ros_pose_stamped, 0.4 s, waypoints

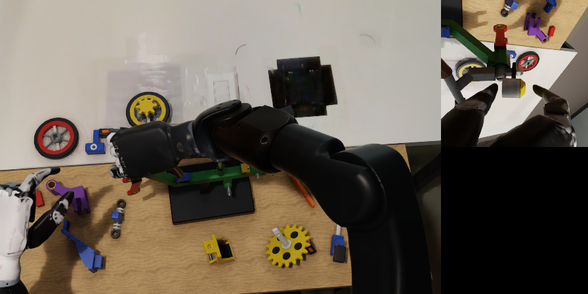R 451 130 255, 31 39 -87, -27 91 31, 40, tips 15 83 171, 14 138 190, 6 91 124, -8 97 116, -31 110 118. L 414 230 301, 61 -76 -25, 58 22 78, 38, tips -12 92 164, -12 152 170, -3 110 116, 11 112 111, 35 114 109. Camera 139 15 1118, 35 -4 -94, -12 -99 0
right_pose: {position: {x: 0.4506, y: 0.1296, z: 0.2552}, orientation: {x: -0.109, y: 0.961, z: 0.180, w: 0.182}}
right_gripper: {position: 0.0403}
right_thumb: {thumb_x: 0.0154, thumb_y: 0.0832, thumb_z: 0.1707}
right_index: {index_x: 0.0141, index_y: 0.1382, index_z: 0.1898}
right_middle: {middle_x: 0.0062, middle_y: 0.0914, middle_z: 0.1239}
right_ring: {ring_x: -0.0085, ring_y: 0.0969, ring_z: 0.1163}
right_little: {little_x: -0.0305, little_y: 0.1103, little_z: 0.1183}
left_pose: {position: {x: 0.4138, y: 0.2297, z: 0.3014}, orientation: {x: 0.626, y: 0.480, z: 0.014, w: 0.614}}
left_gripper: {position: 0.0382}
left_thumb: {thumb_x: -0.0121, thumb_y: 0.0922, thumb_z: 0.1638}
left_index: {index_x: -0.0124, index_y: 0.1518, index_z: 0.1703}
left_middle: {middle_x: -0.0033, middle_y: 0.1104, middle_z: 0.1157}
left_ring: {ring_x: 0.0109, ring_y: 0.1121, ring_z: 0.1111}
left_little: {little_x: 0.0345, little_y: 0.1136, little_z: 0.1093}

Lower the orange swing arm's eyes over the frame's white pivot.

right_pose: {position: {x: 0.4324, y: 0.0911, z: 0.2950}, orientation: {x: -0.108, y: 0.960, z: 0.179, w: 0.187}}
right_gripper: {position: 0.0477}
right_thumb: {thumb_x: 0.0154, thumb_y: 0.0838, thumb_z: 0.1706}
right_index: {index_x: 0.0140, index_y: 0.1373, index_z: 0.1897}
left_pose: {position: {x: 0.4143, y: 0.2299, z: 0.3010}, orientation: {x: 0.626, y: 0.479, z: 0.016, w: 0.616}}
left_gripper: {position: 0.0444}
left_thumb: {thumb_x: -0.0118, thumb_y: 0.0934, thumb_z: 0.1636}
left_index: {index_x: -0.0123, index_y: 0.1504, index_z: 0.1702}
